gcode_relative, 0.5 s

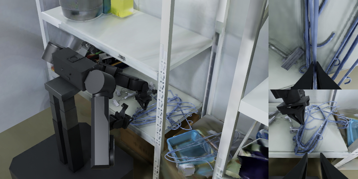R 194 -213 112, 91 2 -41, 2 -100 0, 23. L 371 -160 55, -4 -21 -98, -16 -96 21, 5. Camera -833 -1286 1410, 57 57 -59, 71 -70 0

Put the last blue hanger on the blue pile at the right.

T1 G91 G1 X0.0 Y0.0 Z0.0 A0.0 B0.0 C0.0 S24.1
T2 G91 G1 X1.8 Y-0.4 Z-2.9 A0.5 B-0.1 C0.1 S0.0
